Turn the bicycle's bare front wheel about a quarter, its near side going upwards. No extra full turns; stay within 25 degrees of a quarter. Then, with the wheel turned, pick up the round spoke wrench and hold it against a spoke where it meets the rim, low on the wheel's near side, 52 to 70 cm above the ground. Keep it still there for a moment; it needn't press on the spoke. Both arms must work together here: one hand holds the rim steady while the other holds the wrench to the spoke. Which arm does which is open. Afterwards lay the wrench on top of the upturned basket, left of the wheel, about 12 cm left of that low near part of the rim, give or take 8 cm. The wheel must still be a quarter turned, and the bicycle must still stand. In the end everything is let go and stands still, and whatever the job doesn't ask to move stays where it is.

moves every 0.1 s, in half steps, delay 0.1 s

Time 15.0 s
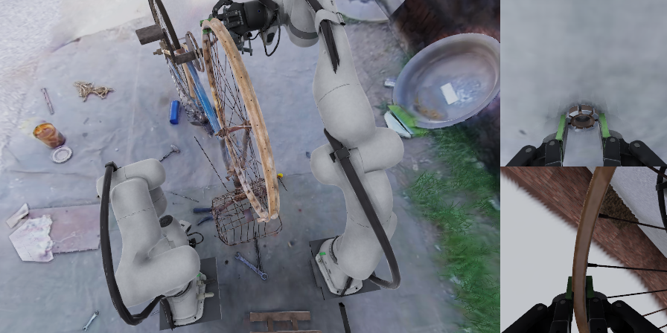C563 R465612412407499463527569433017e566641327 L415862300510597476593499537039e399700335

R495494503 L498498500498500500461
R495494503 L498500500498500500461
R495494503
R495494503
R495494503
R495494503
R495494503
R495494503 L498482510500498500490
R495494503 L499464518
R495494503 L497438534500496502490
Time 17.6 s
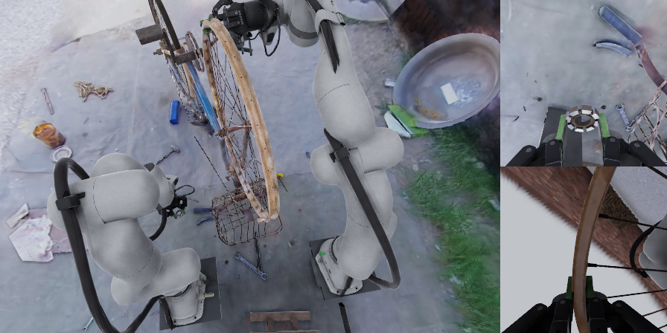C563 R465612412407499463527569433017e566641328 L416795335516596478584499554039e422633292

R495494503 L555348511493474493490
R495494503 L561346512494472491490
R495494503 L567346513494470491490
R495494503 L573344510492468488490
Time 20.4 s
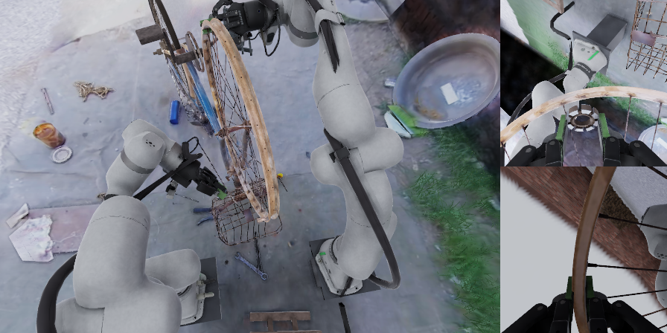C563 R465612412407499463527569433017e566641328 L480700323576554464490565575039e442631235

R495494503 L548482473478476498490
R495494503 L543482476480480498490
R495494503 L541484479482482497490
R495494503 L534486482486486497490
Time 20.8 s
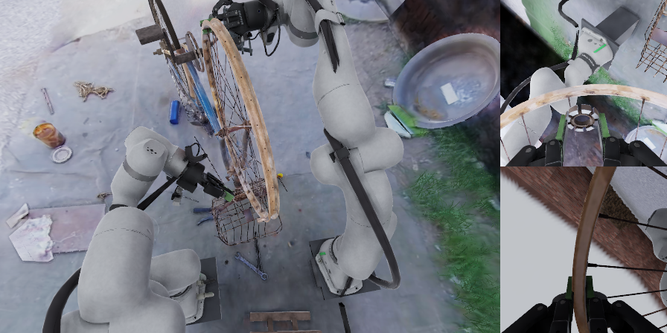C563 R465612412407499463527569433017e566641328 L485698320580550466483573567039e444633230

R495494503 L532488484486486497490
R495494503 L532486484486486497490
R495494503 L534486484486486497490
R495494503 L529488485490490498490
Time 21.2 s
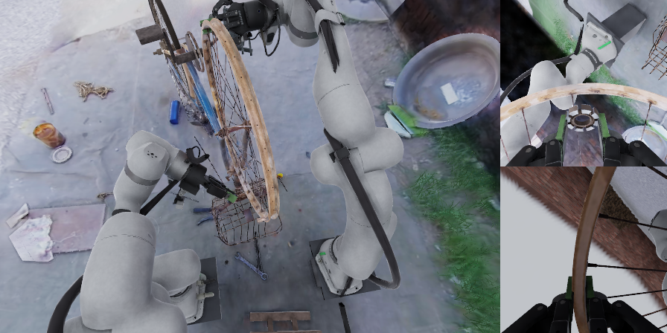C563 R465612412407499463527569433017e566641328 L488697319582547467480577561039e445634228

R495494503 L527488485492490498490
R495494503 L527488487492490498490
R495494503 L525490489492492498490
R495494503 L520492490494494499490
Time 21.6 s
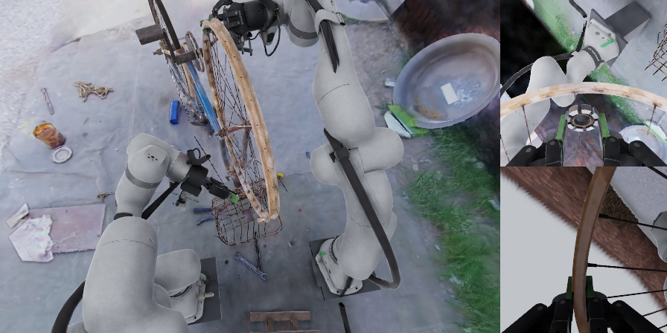C563 R465612412407499463527569433017e566641328 L489697318583546469479579558039e446635226

R495494503 L518492491496496499490
R495494503 L518492493
R495494503 L518490493
R495494503 L518490493
R495494503 L518490493
R495494503 L518490493
R495494503 L518490493
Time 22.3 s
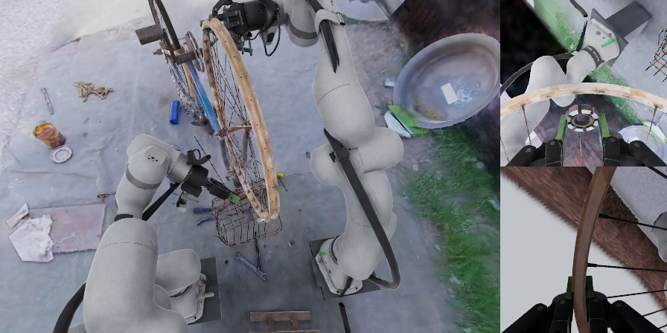C563 R465612412407499463527569433017e566641328 L490697318583546469478579557039e446636225

R495494503 L516494493
R495494503 L509496494
R495494503 L505500495
R495494503
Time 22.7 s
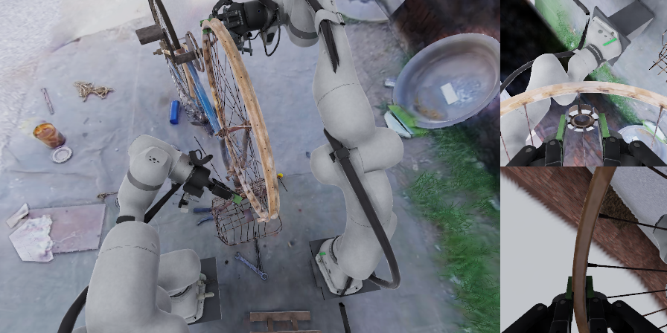C563 R465612412407499463527569433017e566641328 L491696317584545469478580556039e447636224

R495494503
R495494503
R495494503
R495494503 L517506495
R495494503 L535512488498500498490
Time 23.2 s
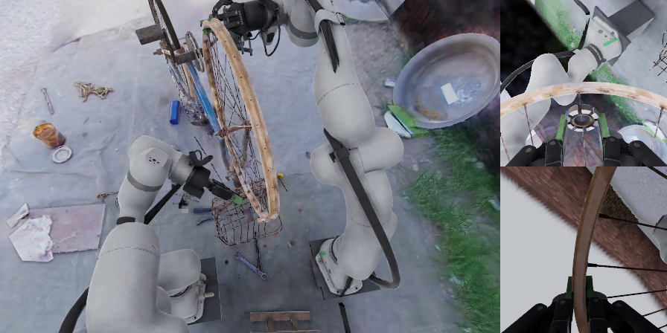C563 R465612412407500463527569433017e566641328 L492696317584545469478580556039e447637223

R496494501 L551522481496500499490
R496494501 L555526480
R496494501 L550528485
R495494503 L542526492
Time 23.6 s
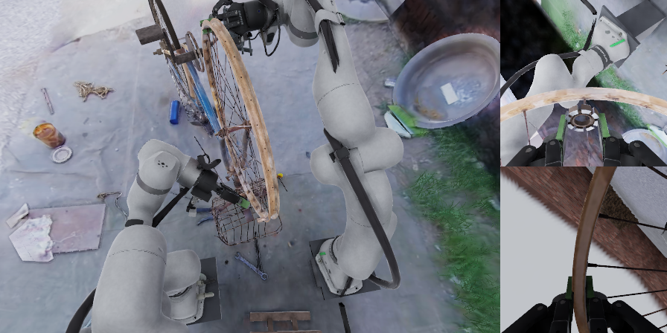C563 R465612412407500463527569433017e566641328 L499697314584542467480582554039e447638222

R495494503 L533524496502496502490
R496494501 L526522501
R496494501 L522518502
R495494503 L517516505504496503490
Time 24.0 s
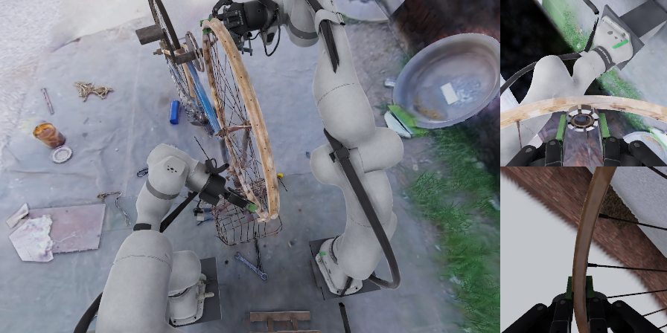C563 R465612412407500463527569433017e566641328 L504700311584542466480583553039e447639220

R496494501 L517514505504496503490
R496494501 L517514505504496503490
R496494501 L519516506504496503490
R496494501 L515516505504496503490
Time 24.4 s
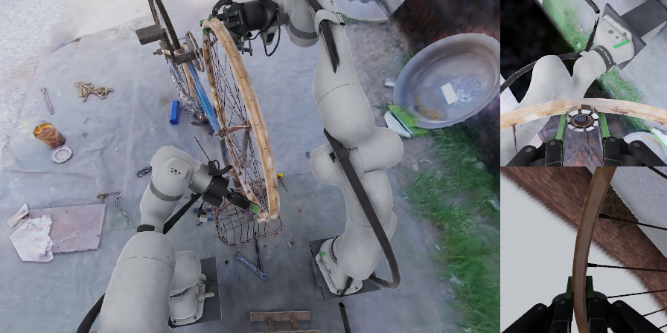C563 R465612412407500463527569433017e566641328 L506701311585541466481583553039e447639220

R496494501 L511512506504496503490
R496494501 L507510507504496503490
R496494501 L504508509504496503490
R496494501 L502508509504496503490
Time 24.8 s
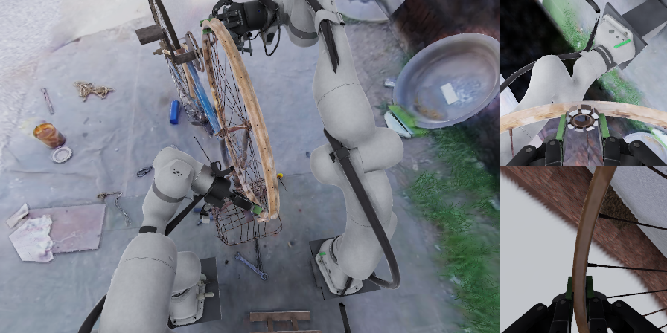C563 R465612412407500463527569433017e566641328 L507702310585541466481583553039e447639219

R496494501 L502508509503496505490
R496494501 L503506507
R496494501 L503506507
R496494501 L503506507
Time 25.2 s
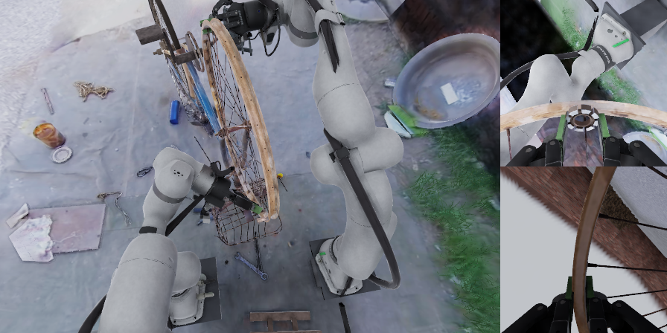C563 R465612412407500463527569433017e566641328 L508702311585542467480582553039e447639219

R496494501 L501506506
R496494501 L501504506
R496494501 L501504506
R496494501 L501504506
R496494501 L501504506
R496494501 L501504506
R496494501 L501504504
R496494501
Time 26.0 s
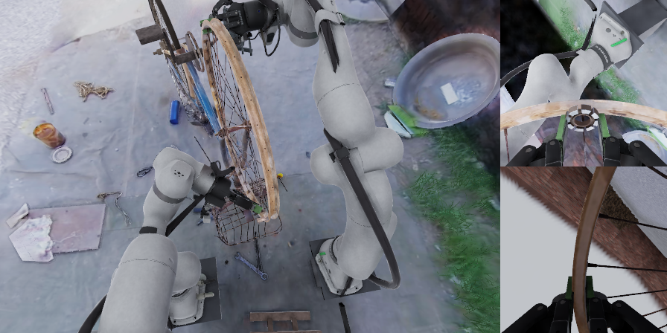C563 R465612412407500463527569433017e566641328 L508702311585543468479582553039e447640219

R496494501
R496494501
R496494501
R496494501
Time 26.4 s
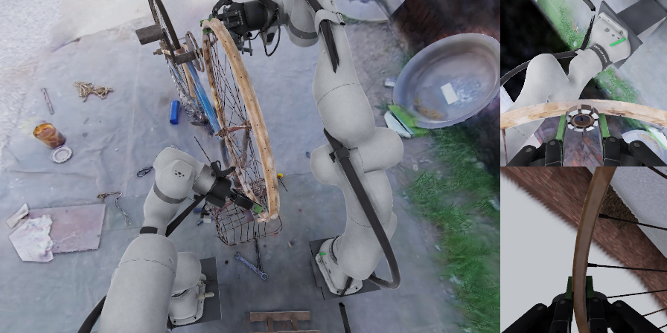C563 R465612412407500463527569433017e566641328 L508703312585543469478582553039e447640219

R496494501
R496494501
R496494501
R496494501
R496494501
R496494501
R496494501
R496494501
R496494501
R496494501
R496494501
R496494501
R496494501
R496494501 L486498497504504501490
R496494501 L473496495508508502490
R496494501 L449494492515514505490
R496494501 L429490490521520506490
R496494501 L422498491529528508490
R496494501 L422508493533534508490
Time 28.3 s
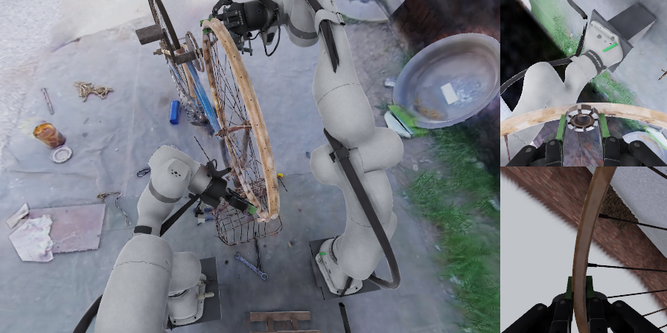C563 R465612412407500463527569433017e566642328 L502704311581549468477577560039e446640218

R496494501 L438526496535538509490
R496494501 L449538500533540508490
R496494501 L458548504533540510490
R496494501 L465558514535540511490
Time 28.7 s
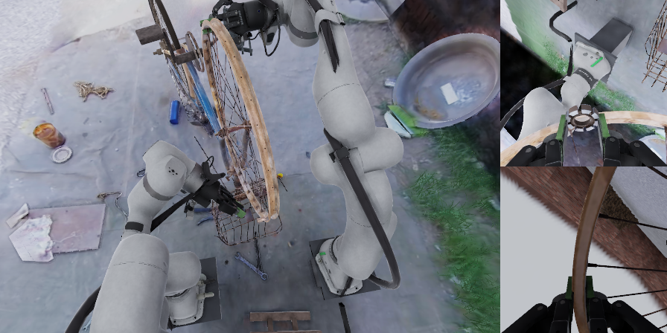C563 R465612412407500463527569433017e566642328 L493708310572560465483564575039e446640218

R496494501 L468564516534540513490
R496494501 L470568517534542513490
R496494501 L471568515534542513490
R496494501 L471568513534542513490
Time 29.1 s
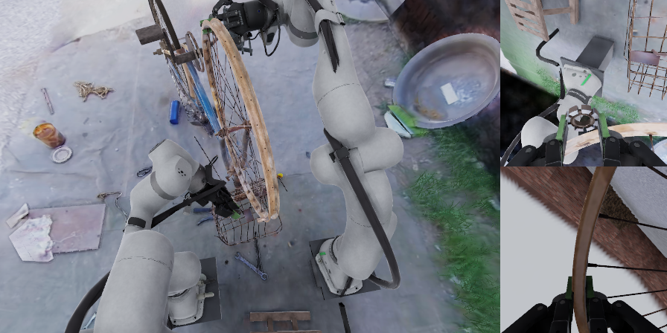C563 R465612412407500463527569433017e566642328 L489718312561571466492548587039e446639220

R496494501 L471570511534542513490
R496494501 L470572508534542513490
R496494501 L470574506534542513490
R496494501 L469576504534542513490e508508489
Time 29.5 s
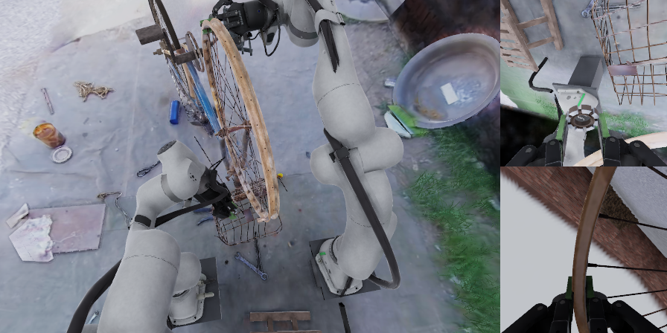C563 R465612412407500463527569433017e566642328 L485727315550581470506531595039e446638220

R496494501 L469576504536542515490e509512483
R496494501 L465576503536540515490
R496494501 L467584504534538515490
R496494501 L469592502532536514490
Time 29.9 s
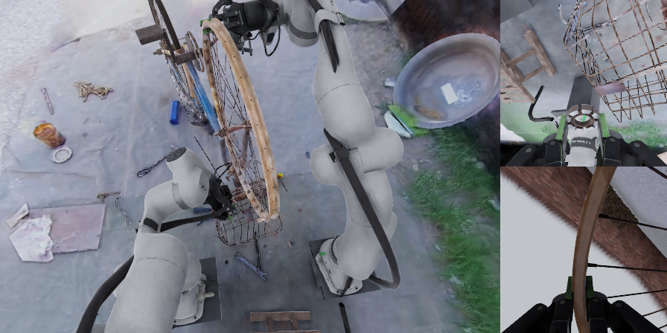C563 R465612412407500463527569433017e566642328 L482738317539589477521515597039e447639219

R496494501 L476578497524530511490
R496494501 L487576495517524505490
R496494501 L497572495514520503490
R496494501 L501570496510516502490e510484531
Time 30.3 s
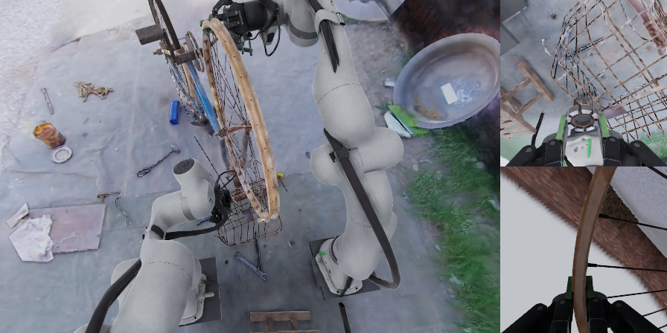C563 R465612412407500463527569433017e566642328 L479749318531594486532504595039e447640218

R496494501 L503560494504514501490e512484533
R496494501 L503552494502512498490
R496494501 L503544496500510498490
R496494501 L501540496500508498490
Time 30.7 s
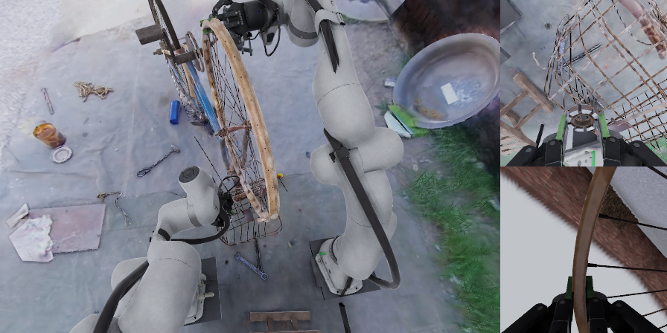C563 R465612412407500463527569433017e566642328 L479757318528595489536501593039e447639221

R496494501 L501536496498508498490
R496494501 L503534496498508498490
R496494501 L501526496498508498490
R496494501 L501526494498508498490
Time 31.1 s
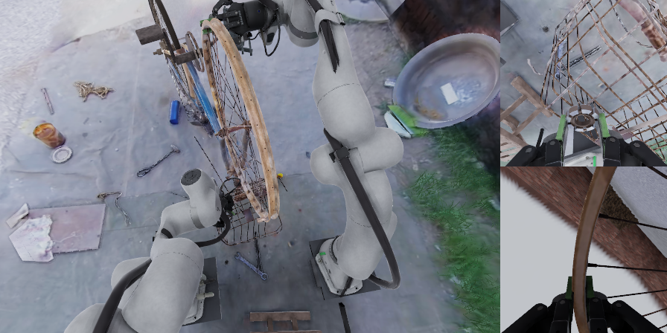C563 R465612412407500463527569433017e566642328 L479760319527596489537500593039e448637224

R496494501 L501528494498506498490
R496494501 L501528494499506496490
R496494501 L501524494497506495490e517492526
R496494501 L501518494496506497490e517494520
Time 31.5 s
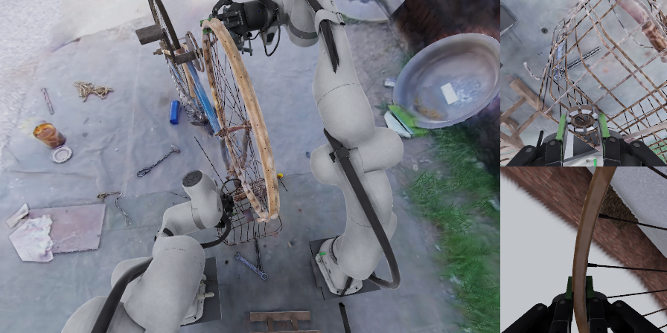C563 R465612412407500463527569433017e566642328 L480763319527596490537499593039e448636226

R496494501 L499514496496506497490
R496494501 L500510498498506498490
R496494501 L500508498499506496490
R496494501 L500508498499506496490
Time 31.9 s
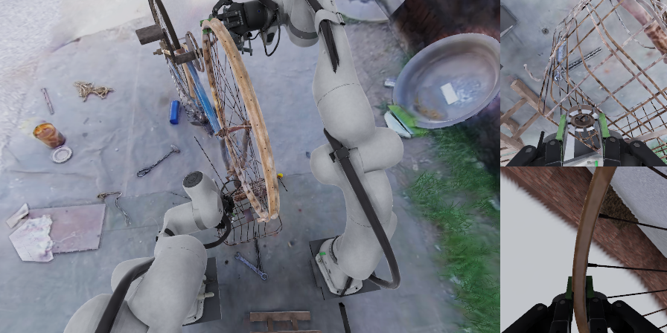C563 R465612412407500463527569433017e566642328 L479764318527596489538500593039e449636227

R496494501 L500508498497504495490
R496494501 L500508498496504497490
R496494501 L500508498496504497490
R496494501 L501508496496506497490
R496494501 L501508496496506497490
R496494501 L501508496496506497490
R496494501 L501508496496506497490
R496494501 L501508496496504497490
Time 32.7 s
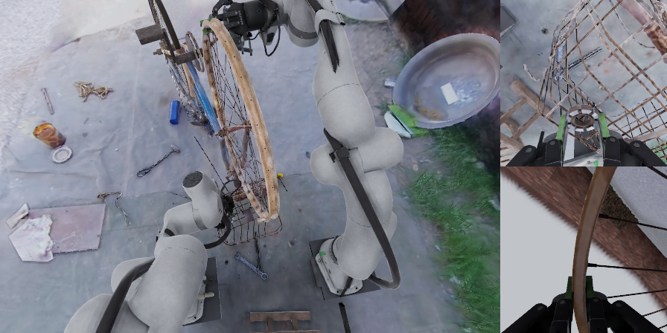C563 R465612412407500463527569433017e566642328 L479764318527596489538499593039e449636227

R496494501 L502506498
R496494501 L504502499
R496494501 L504502499
R498494502502502500530 L505502497498502498523
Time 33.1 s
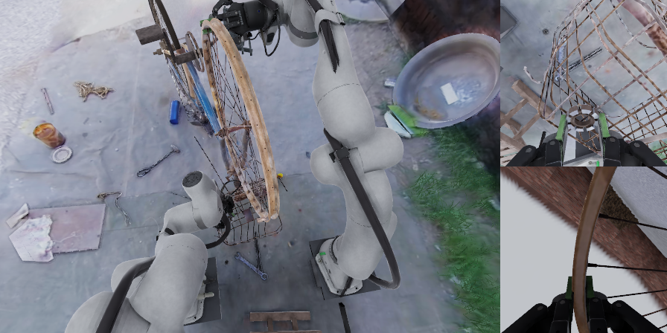C563 R465612412407500463527569433017e566642328 L479764318527596489539500592039e450636228

R498494502502502500530 L505502497498502498523
R497494504502502500529 L505500497498502498523
R499494504502502500519 L505500497498502498516
R507494507500502500509 L502494498498502498508
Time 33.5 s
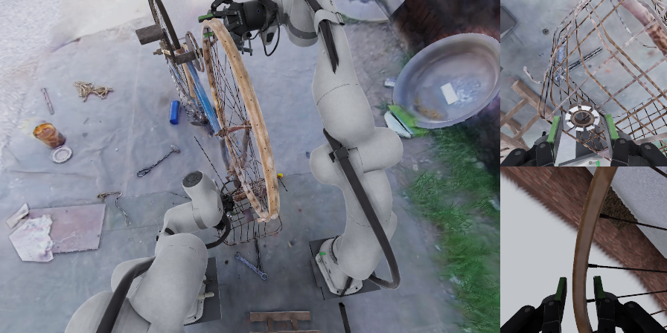C563 R465612412407500462527569433041e566642328 L479765318527596489539500592059e450636228

R515494509 L500486500
R532492514 L494468501
R548490517 L487452504e515528452
R563490520 L479434502e516538438
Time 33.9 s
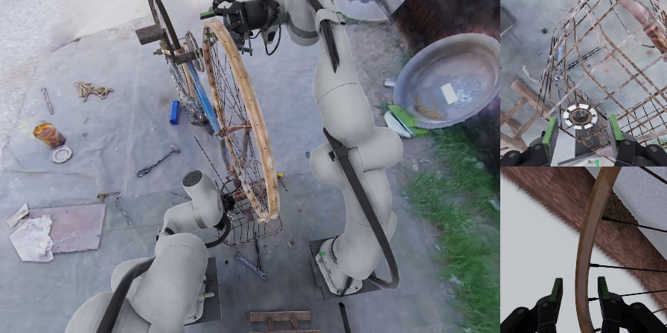C563 R467612414407500464526569433046e566642329 L479763319528595489539499592062e450636227

R568490517 L475426503
R564490515 L473426501
R546490505 L478446496
R536490501 L481454492
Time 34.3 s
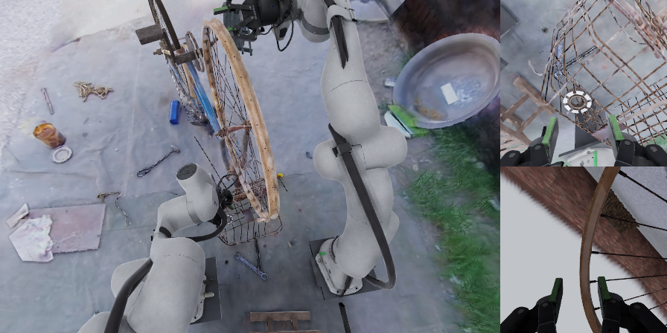C563 R476611418406501465525570433046e569642330 L477755321529595489539499592062e452639221

R529492499 L483460491
R529492499 L483460491
R529492499 L485462491e515522474
R527490499 L487466491e517522477
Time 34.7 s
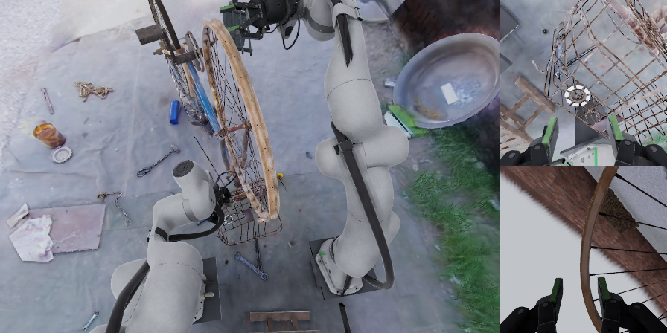C563 R480611420406501465525570433046e570642331 L476750322529595490540498592062e452642218

R525490497 L485468491
R525490497 L485470491
R525490497 L485470491
R519490496 L488474489
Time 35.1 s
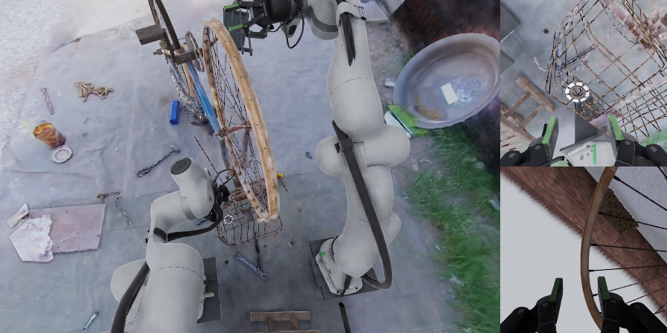C563 R483611421406501465525570434046e571643332 L475747322529595490540498592062e454644216

R514490492 L490478488
R510490492496496499500 L492484488
R508490489496496499500 L492486486
R508490489496496499500 L492486486
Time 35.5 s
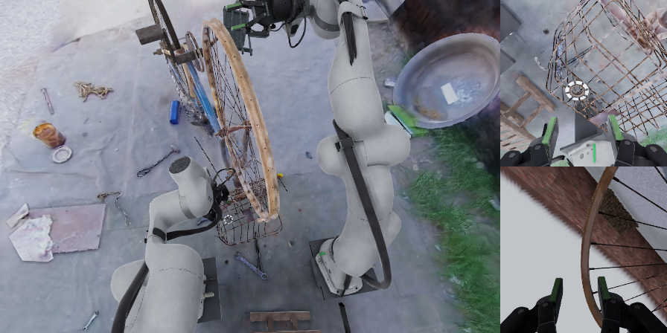C563 R484611421406501465525571434046e572643333 L474746322529595490540498592062e454644215

R508492489496496501500 L492486486
R508492489496496501500 L492486488
R508492489496496501500 L492486488
R510492490496496501500 L492486488
R510492490496496501500 L492486488
R510492492 L492488488
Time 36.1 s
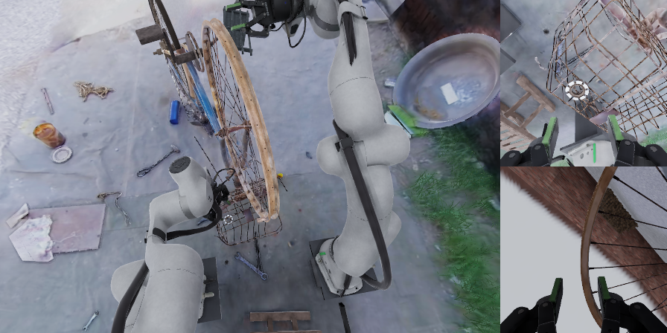C563 R484611421407501465526571434046e571643333 L475746322529595490540498592062e454644215

R507492493 L494488491
R505492493 L495492493
R505492493 L497496493
R505494493 L499496496
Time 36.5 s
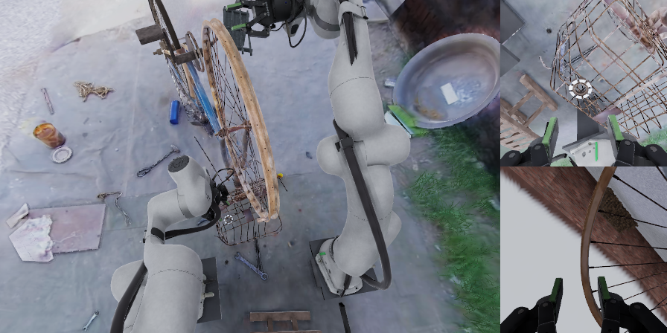C563 R484611421407500464526571434046e572643333 L474745321528595488540499592062e455645215

R505494493 L499498496
R505494495 L499498496
R505494495 L499498496
R505494495 L499498496
R505494495 L499498496
R505494495 L499498496
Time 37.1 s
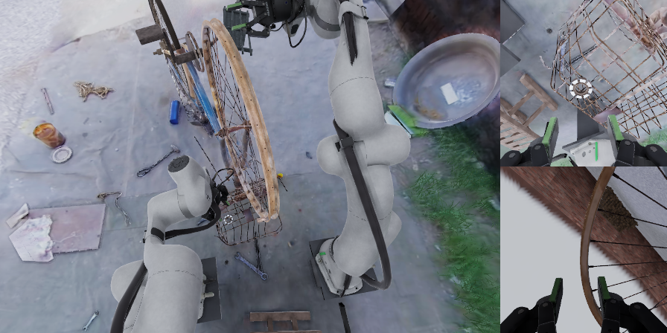C563 R484611421407500464526571434046e572643333 L474745321528595488540499592062e455645215

R505494495 L498496498
R503496494
R503496496
R501498496
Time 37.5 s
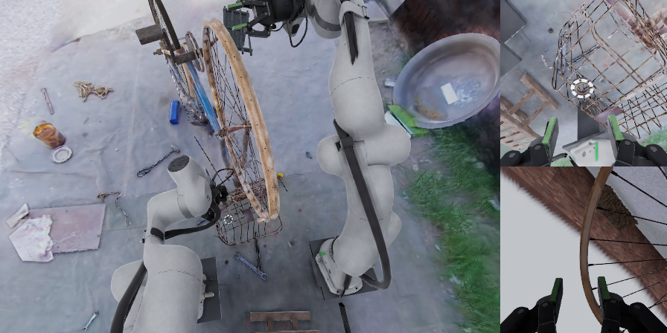C563 R485610420407500463526570433046e572643333 L473745321528595488540500592062e455645214

R500498498
hold
hold
hold
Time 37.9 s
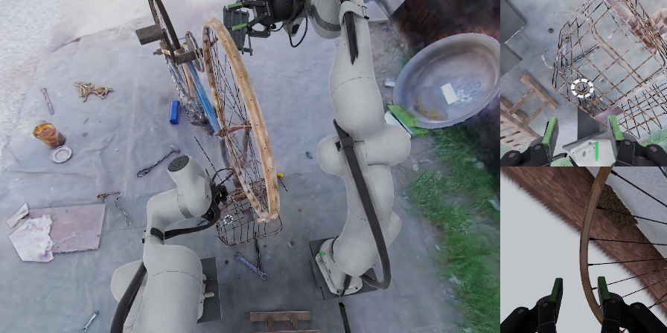C563 R484610420407500463526570433046e572643333 L473744321528595488540500592062e455645214

hold
hold
hold
hold
